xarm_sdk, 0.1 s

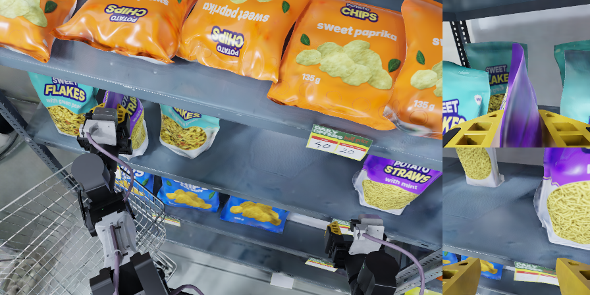R 246 -161 127, 89 20 -41, 22 -98 0, 58. L 319 385 259, 97 22 7, 23 -97 -7, 23. Camera -92 34 1059, 43 12 -89, 27 -96 0
right.set_servo_cartesian([246.1, -161.2, 127.0, -179.8, -65.6, 12.4])
right.set_gripper_position(528)
left.set_servo_cartesian([318.9, 385.0, 259.0, -46.1, -84.2, -120.8])
left.set_gripper_position(212)

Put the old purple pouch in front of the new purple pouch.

right.set_servo_cartesian([246.8, -159.3, 133.5, -180.4, -67.2, 14.0])
right.set_gripper_position(535)
left.set_gripper_position(0)
